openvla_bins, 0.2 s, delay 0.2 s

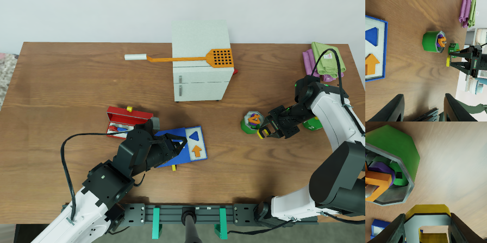R 308 31 727, -29 38 88, 46 86 -22, 35. L -9 64 606, 70 -25 67, 54 -44 -72, 35. Camera 794, 1 -34 -94

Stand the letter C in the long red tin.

84 133 119 117 105 134 81 128 128 128 129 128 128 102
